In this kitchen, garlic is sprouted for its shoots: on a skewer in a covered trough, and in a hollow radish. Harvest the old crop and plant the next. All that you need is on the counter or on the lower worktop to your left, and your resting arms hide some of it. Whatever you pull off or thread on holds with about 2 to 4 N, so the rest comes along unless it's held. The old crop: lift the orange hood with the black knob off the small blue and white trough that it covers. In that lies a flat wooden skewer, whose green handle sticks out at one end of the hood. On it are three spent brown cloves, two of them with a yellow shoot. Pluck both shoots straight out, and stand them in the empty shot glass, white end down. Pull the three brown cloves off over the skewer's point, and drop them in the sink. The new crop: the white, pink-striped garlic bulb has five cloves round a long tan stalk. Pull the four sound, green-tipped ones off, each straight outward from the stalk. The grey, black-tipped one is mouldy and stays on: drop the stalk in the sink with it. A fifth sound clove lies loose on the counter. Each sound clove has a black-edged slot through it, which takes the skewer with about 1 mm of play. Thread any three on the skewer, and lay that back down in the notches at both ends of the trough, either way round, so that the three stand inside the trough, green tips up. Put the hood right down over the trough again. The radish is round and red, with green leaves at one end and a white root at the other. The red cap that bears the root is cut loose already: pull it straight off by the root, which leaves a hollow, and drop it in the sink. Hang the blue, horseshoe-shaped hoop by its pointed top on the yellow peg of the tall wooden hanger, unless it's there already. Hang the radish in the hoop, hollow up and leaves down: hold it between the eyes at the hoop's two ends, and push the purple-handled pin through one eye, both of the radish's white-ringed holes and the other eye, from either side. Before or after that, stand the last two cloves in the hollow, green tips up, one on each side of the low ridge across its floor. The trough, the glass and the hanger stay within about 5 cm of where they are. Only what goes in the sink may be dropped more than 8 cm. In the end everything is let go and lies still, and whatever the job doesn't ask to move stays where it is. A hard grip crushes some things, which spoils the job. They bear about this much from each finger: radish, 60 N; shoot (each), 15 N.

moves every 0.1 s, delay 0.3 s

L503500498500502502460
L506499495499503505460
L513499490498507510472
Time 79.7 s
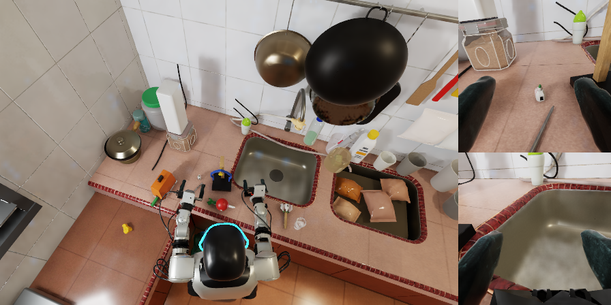C557 R534774385490513599599509509074e538755297 L463760375518503598597515482073e455759283

L519498486497509515491
L523498484497511518500
L524498483497512519500
L524498482497512519500
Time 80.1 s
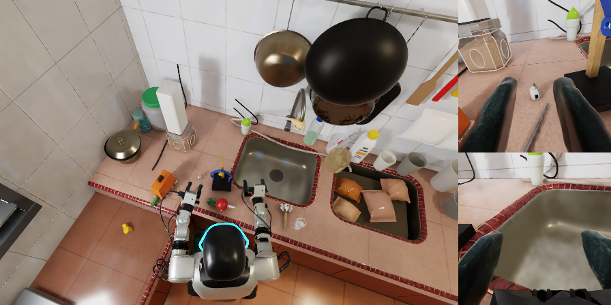C557 R534774385490513599599509509074e538755297 L466760372523506597595521476032e454759282

L524499481497512519500
L523498481497512519500
L522499482496512520500
L521499483497511520500
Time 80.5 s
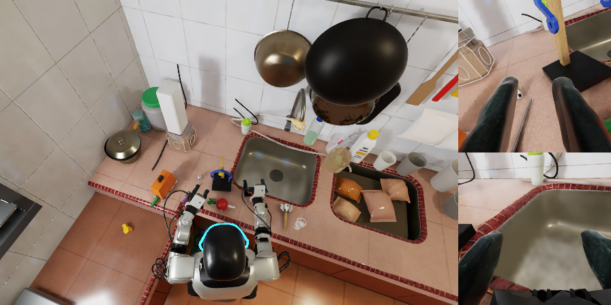C557 R534774385490513599599509509074e538755297 L475759367536516592583539461031e450758280

L521498483497511519500
L520500483497511519500
L518501483498511520500
L517504484498510520500
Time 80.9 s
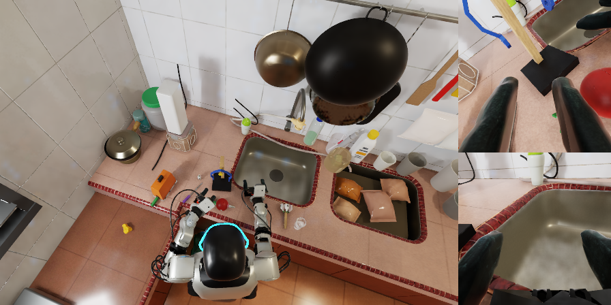C557 R534774385490513599599509509074e538755297 L484758360545530584565554446031e446757282

L517505484498510520500
L516508485498509520500
L514510485498509520500
L512513487498508519500
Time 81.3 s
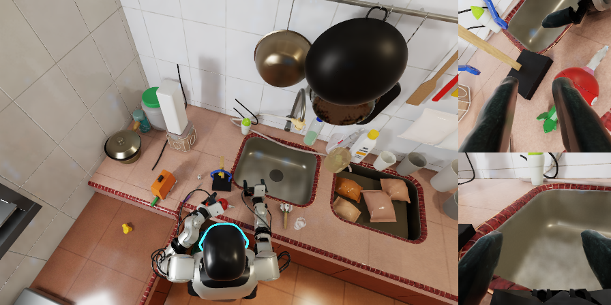C557 R534774385490513599599509509074e538755297 L491758355550542576544563436031e443754287

L510513489498507517500
L506510493499504513500
L503509496500502511500
L502507498501502509500
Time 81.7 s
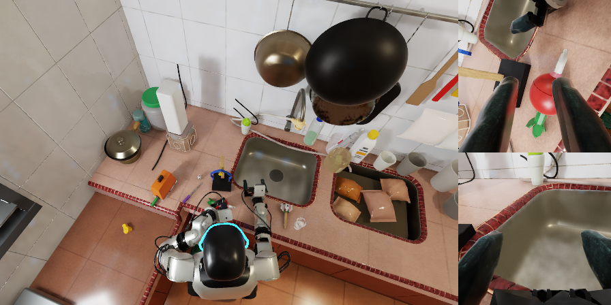C557 R534774385490513599599509509074e538755297 L500762348549558565515568428031e444750298

L502505500501502508500
L502504501501501507500
L502503502501500506500e508500505
L500502503502499505500e507502502
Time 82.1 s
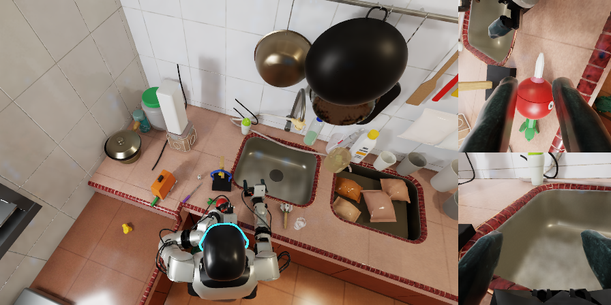C557 R534774385490513599599509509074e538755297 L503765344546566560500567426031e446748303

L499499505503499503500
L499500504502499503500
L500499504502500503500
L499498506502499502500
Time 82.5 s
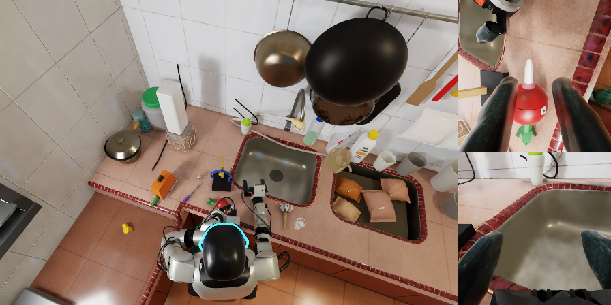C557 R534774385490513599599509509074e538755297 L505767343543569558494566425031e448747305

L498497507503498501500
L498496507503497500500
L498495507503497500500
L497494508503497499500
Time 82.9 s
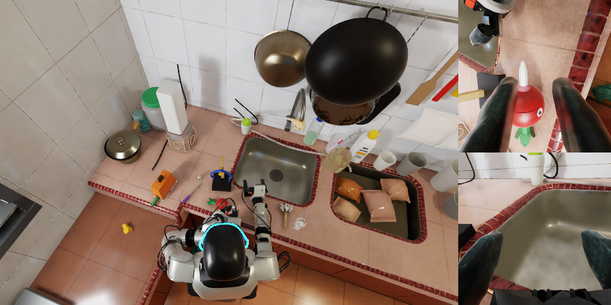C557 R534774385490513599599509509074e538755297 L505769342542572556489565425031e449747306

L497494508503497499500
L498495507502498499500
L498497505
L499498503
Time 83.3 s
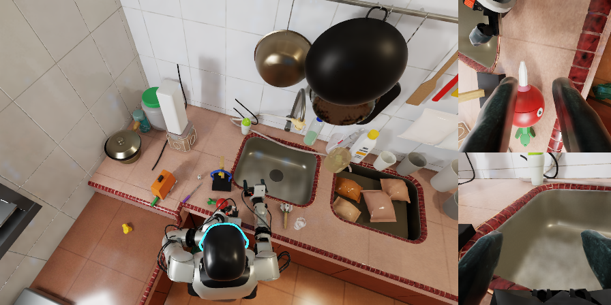C557 R534774385490513599599508509074e538755297 L505769342541571556489565425031e449747306

hold
hold
hold
L502503504
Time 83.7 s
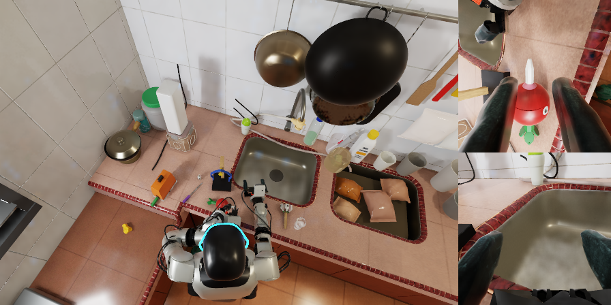C557 R534774385490513599599508509074e538755297 L505768343541570558491567426031e449747306

L504507508
L506510509499501499500
L506511507
L506510506
L506509505499501499500
L505508504
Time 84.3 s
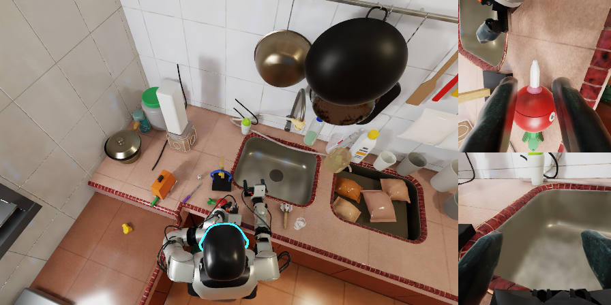C557 R534774385490513599599508509074e538755297 L505769346541569559491568427031e449748306

L504507503498501498500
L504506501
L504506501
L504505501
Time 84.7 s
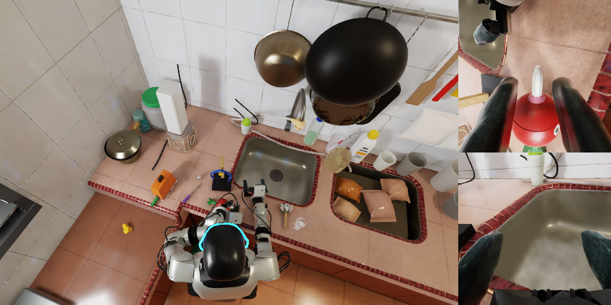C557 R534774385490513599599508509074e538755297 L507772350542569559491568427031e450749305

L503504499
L502503498
L502502497
L502502497
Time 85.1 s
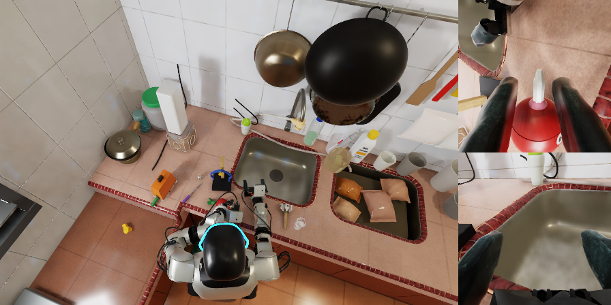C557 R534774385490513599599508509074e538755297 L508773351542569559491568427031e451749305

L502502497
L501502498
hold
hold
hold
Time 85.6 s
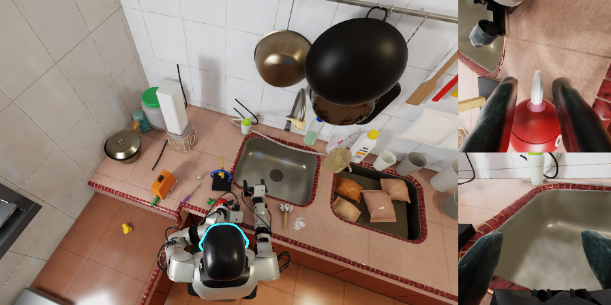C557 R534774385490513599599508509074e538755297 L508773351543569558491567427031e451749305

hold
R500500500500500500467 L500500500500500500470
R500500500500500500467 L500500500500500500470
R500500500500500500481 L500500500500500500485
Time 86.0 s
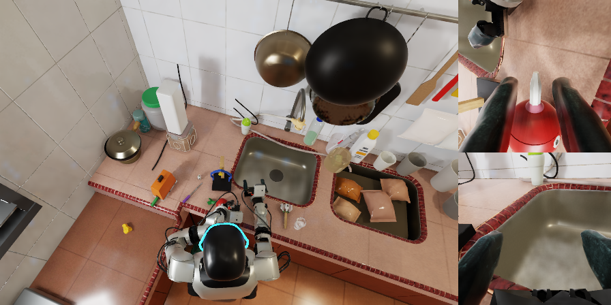C557 R534774385490513599599508509074e538755297 L508774350543569558491567426031e451749305

L500500500500500500492
L500500500500500500491
L500500500500500500491
hold
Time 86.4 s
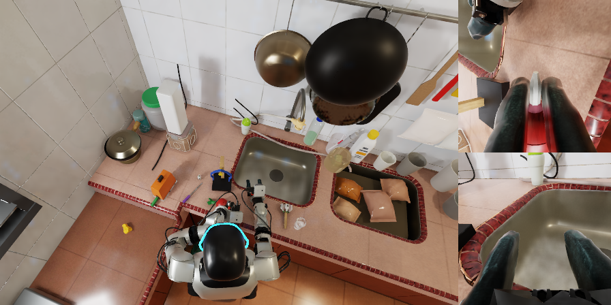C557 R534774385490513599599508509041e538755297 L508774350543569558491567426010e451749305

L500496500
L500492499
R499498500501499499500 L499483499501501500492
R499497499502498498500 L499475500502502500491
R496491497505496494500 L497473500505506499491
R494486495508493491500 L494476498506509499491
R491480493511490487500 L493480496506513498491
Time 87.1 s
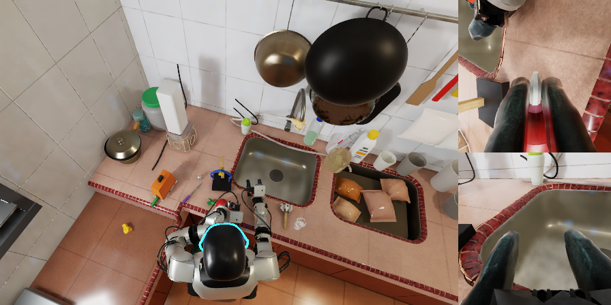C557 R534774385490512599599508509041e538755297 L508771349544570556491565425010e451748306

R489477492513489485500 L495483493506515498491
R487476491514489485500 L495485493506516497491
R487477491514488485500 L496485493507516497492
R487479491514488485500 L496487492507516497491
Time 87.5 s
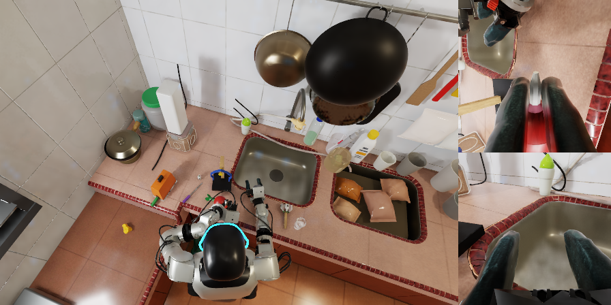C557 R532770384484506599599498516041e540756295 L506765349548568555484569429010e446745306

R488481490514489485500 L497488491507517497491
R487484489514489485500 L497490491506517496491
R488487489514489485500 L497492491506517496491
R488489489513489485500 L496495490506516496491
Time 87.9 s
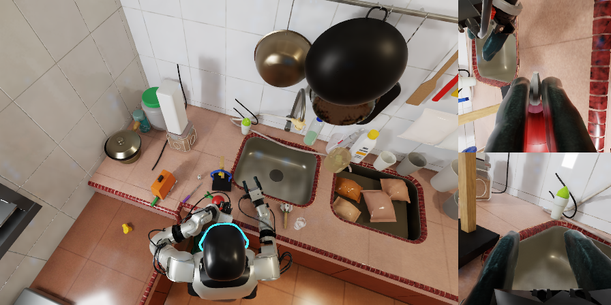C557 R527762381469493595593477528041e543755294 L503762346559564549473573437010e438743302

R488490488514489486500 L496496490506516496491
R488492487514490486500 L497498489505516496491
R489493487514490486500 L498499489505516496491
R491495486514490485500 L499501489505516495491
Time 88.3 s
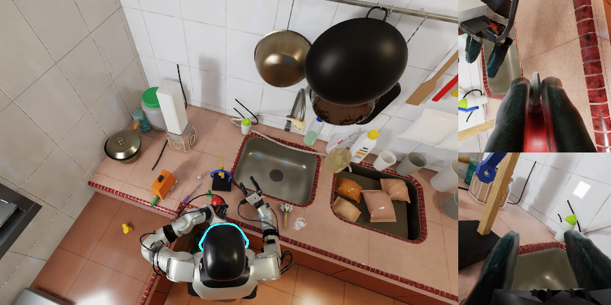C557 R522758377454484588582455535041e546754295 L501760343570559541464578449010e431739298

R492497486514490485500 L499502489505516495491
R493499484514490486500 L500504488504516496491
R494501483513490486500 L500506488504516496491
R496502482513491486500 L502504488505516496491
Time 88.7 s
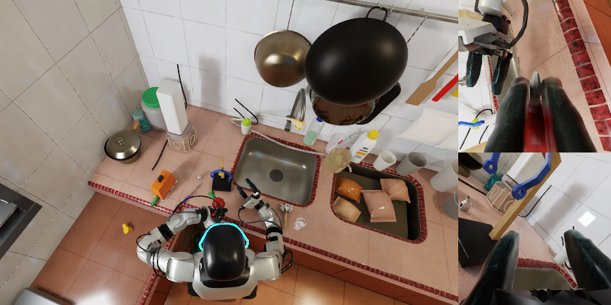C557 R517755371438479575565432535041e549752298 L500761338580553529458583464010e428736297

R497503482513491485500 L504503488505516495491
R499503482514491485500 L506502489505516495491
R501503481514491485500 L506502489505516494491
R502504480514491486500 L507500490505516494491
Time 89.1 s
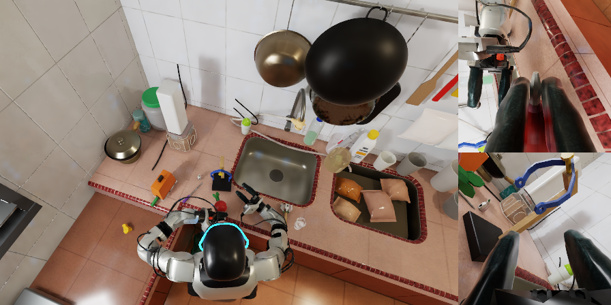C557 R515755366426479564550418530041e552749301 L501763335586549517456586475010e429736297

R504503479514491486500 L507499490504516494491
R506505479513491486500 L508497491504515494491
R507503481512493487500 L508498492504513495491
R506502487510495491500 L506497495503510496491
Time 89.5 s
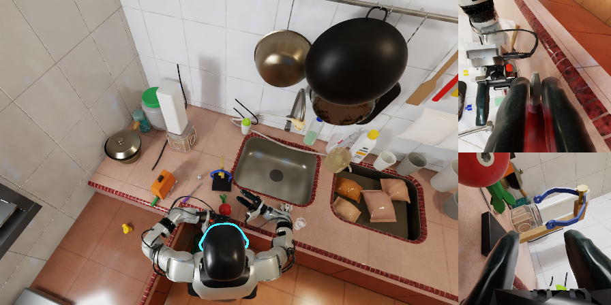C557 R514757357414484549528406518041e556746301 L504764330591541500459591492010e432738301

R507500491509497493500 L505497497503508497491
R507500493507498494500 L504496498502507497491
R507499494506499495500 L504495498502506497491
R507499495506499496500 L504495499502505497491
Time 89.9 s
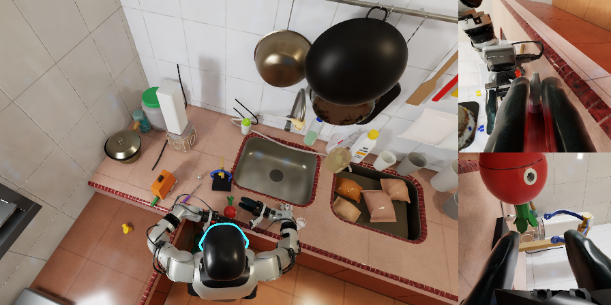C557 R515759350408492537512401507041e561744299 L507764327592537488463593502010e436739305

R507498496505500496500 L504494500501504497491
R507498498504500497500 L503494501501503497491
R506497500503501498500 L502494502501502497491
R507498500504501498500 L503494502501502497491
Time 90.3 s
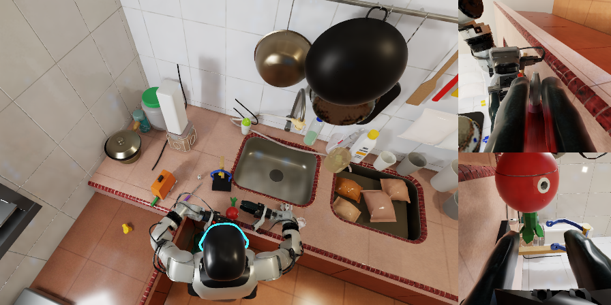C557 R516760347406496533505400500041e562743297 L509764325592536481465593507010e439739307

R507497499504501498500 L504493502502502497491
R507498500503501499500 L503493502501501497491
R505497502 L501493503
R505497504 L501493504
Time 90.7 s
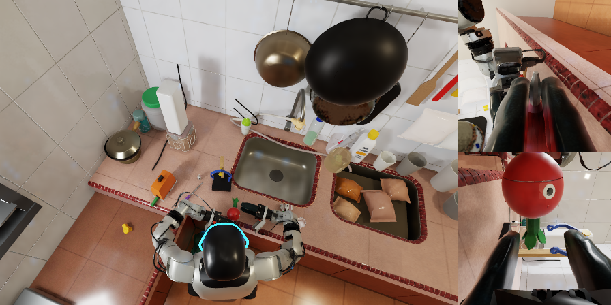C557 R516761345405498530501400498041e564743296 L509764325591535478467594509010e440739308

R506496505501503501500 L501493504
R506496505501503501500 L501494504
R506496505501503501500 L501494502
R504496504501503501500 L501496502
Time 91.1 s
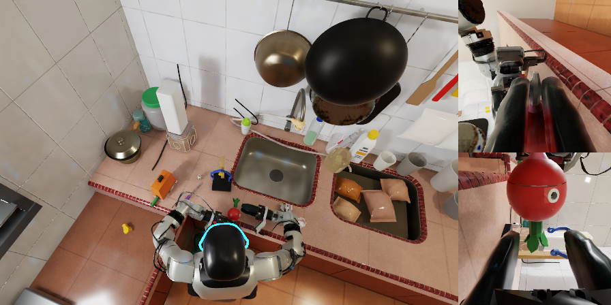C557 R517761344404499529500400496041e564742296 L510764324591534477468594510010e440739309

R503496503 L501497501
R502498502
hold
hold
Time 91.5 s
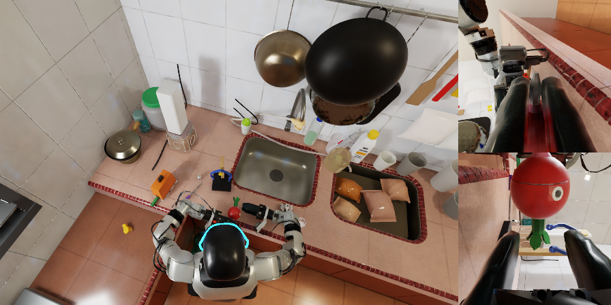C557 R518761345405498531500400496041e564742296 L510762325592533477469594510010e440739309

hold
R496501501
R492501503
R487500505500499501500
R485500505500499502500
R488500504
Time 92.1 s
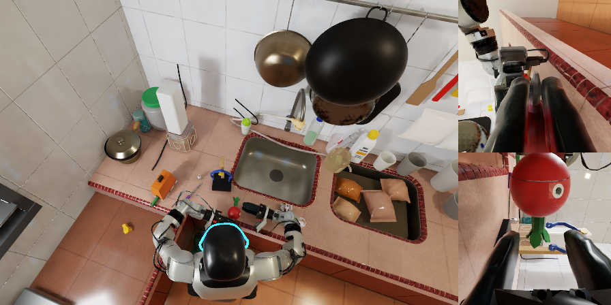C557 R518761345405498532500400496041e564742296 L510762325592532477469595510010e440739309

R489502503
R489501503499499501500
R489500503
R490501502
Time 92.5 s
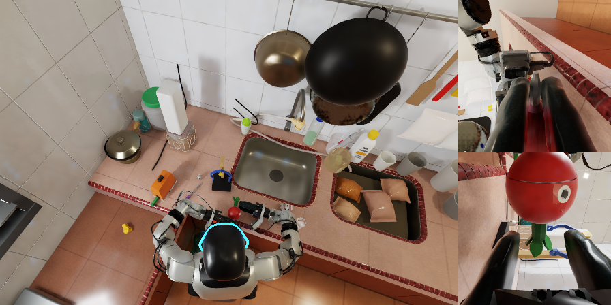C557 R514761347405497531502400496041e562744297 L510762325592532477469595510010e440739309

R490501502500499501500
R492500502
R493500502
R493501501500499501500
